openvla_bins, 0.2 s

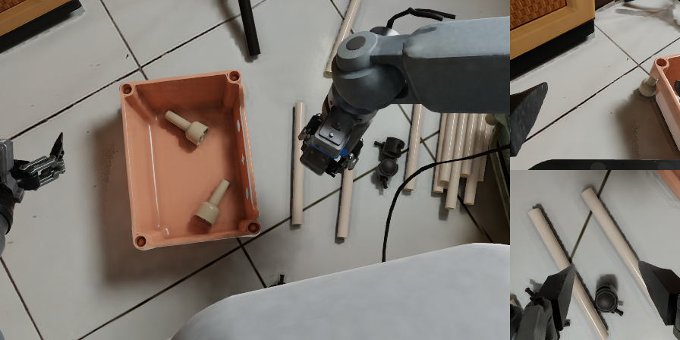R 114 -13 1100, -12 39 91, -85 -52 11, 57. L -351 -62 987, 6 -69 72, 100 9 0, 101. Camera 1209, 0 -20 -98

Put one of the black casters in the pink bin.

170 122 137 131 128 129 151 128 128 128 128 128 128 255
